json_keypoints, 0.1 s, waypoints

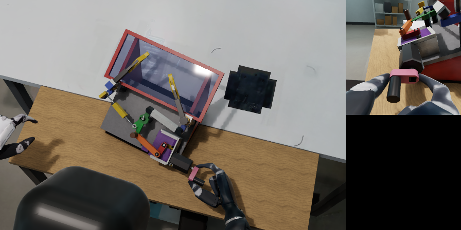R 369 -80 80, 17 95 -26, 99 -15 6, 40, tips 2 86 169, 1 144 182, -12 97 120, -32 101 120, -51 103 119. L 310 324 214, 53 -50 -69, 82 8 57, 36, tips -13 106 157, -14 164 162, 5 116 106, 20 117 104, 41 119 105. Camera -16 -147 1315, 39 13 -91, 31 -95 0
{"right": {"points": [348.8, -194.5, 111.1, 339.3, -75.8, 77.7, 398.1, -85.0, 81.4], "thumb": [2.1, 85.5, 169.3], "index": [1.1, 143.6, 182.3], "middle": [-12.0, 96.7, 120.1], "ring": [-32.1, 100.7, 119.6], "little": [-50.7, 103.5, 118.7]}, "left": {"points": [247.4, 384.8, 296.2, 333.2, 326.6, 229.8, 287.6, 322.2, 198.1], "thumb": [-13.3, 106.5, 156.6], "index": [-14.0, 163.8, 161.5], "middle": [4.7, 115.9, 106.3], "ring": [20.1, 116.5, 103.6], "little": [41.1, 119.4, 104.5]}}

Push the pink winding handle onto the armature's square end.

{"right": {"points": [348.3, -190.2, 110.3, 359.4, -74.5, 78.7, 379.0, -77.6, 80.6], "thumb": [2.1, 85.3, 169.4], "index": [1.1, 143.5, 182.3]}, "left": {"points": [246.9, 383.4, 297.5, 335.5, 325.2, 233.8, 287.3, 320.7, 198.8], "index": [-13.9, 162.7, 161.5]}}
